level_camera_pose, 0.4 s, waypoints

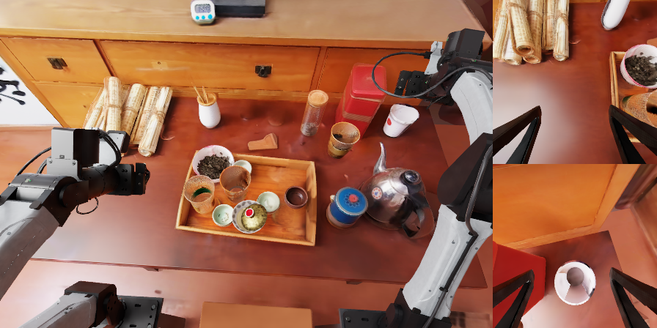R 475 543 578, 17 76 63, 96 0 -27, 98. L -285 549 318, 4 80 60, 100 0 -7, 88. Camera 709, -1 85 53, 100 1 0
R619636395517576563596500473098 L429637329504580560600500493088

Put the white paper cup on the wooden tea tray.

R619645394517581556596500472098 L429638328505580559600500492089
